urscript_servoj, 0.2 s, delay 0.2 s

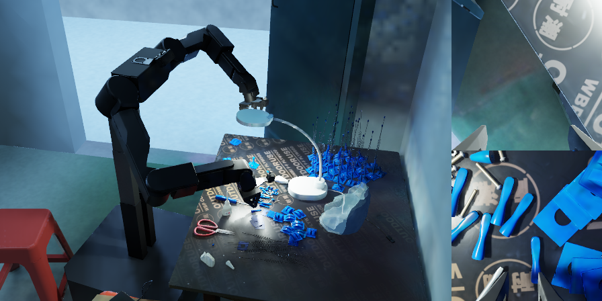R joints -52 33 68 -83 -60 -9 70, 506 -152 36, 22 16 -96, 59 -81 0, 21. L joints 44 -79 -72 110 75 7 -52, 338 385 73, 25 -11 -96, -42 -91 0, 60. Camera 880 -1461 1204, -29 77 -56, 94 35 0
servoj([-0.9102, 0.5788, 1.1810, -1.4573, -1.0528, -0.1611, 1.2261]) # right
rq_move(200) # right
servoj([0.7732, -1.3820, -1.2576, 1.9176, 1.3075, 0.1237, -0.9033]) # left
rq_move(103) # left

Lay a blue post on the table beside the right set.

servoj([-0.9145, 0.5734, 1.1848, -1.4274, -1.0542, -0.1652, 1.2182]) # right
rq_move(199) # right
rq_move(102) # left
